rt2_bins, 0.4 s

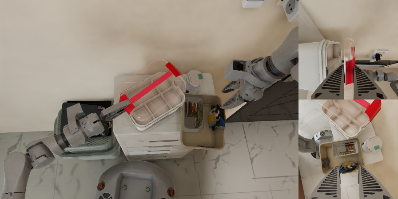R 484 -308 237, 2 17 -98, 99 -13 0, 56. L 443 48 189, 61 -80 -3, 2 -3 100, 26. Base. Camera 165 -34 931, 38 0 -92, 9 -100 3

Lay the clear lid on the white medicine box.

0 128 128 128 128 128 128 133 125 125 123 125 133 127 255 128 128 128
